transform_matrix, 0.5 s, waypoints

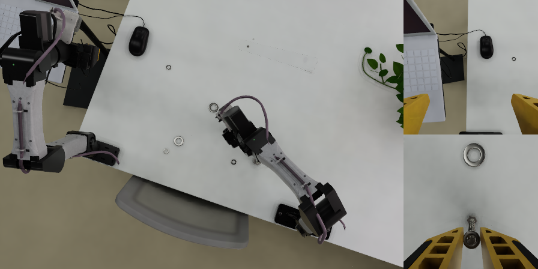R 223 -55 69, 17 28 -95, 84 -54 -1, 17. L 273 443 315, 49 0 -87, 1 -100 0, 94. Camera 72 8 1246, 8 3 -100, 32 -95 0
right matrix: 0.513 0.842 0.169 0.223 0.794 -0.540 0.279 -0.055 0.326 -0.008 -0.945 0.069; gripper: 0.017
left matrix: 0.871 0.007 0.491 0.273 0.007 -1.000 0.002 0.443 0.491 0.002 -0.871 0.315; gripper: 0.094

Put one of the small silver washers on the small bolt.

right matrix: 0.517 0.842 0.157 0.222 0.801 -0.540 0.260 -0.056 0.304 -0.008 -0.953 0.060; gripper: 0.000
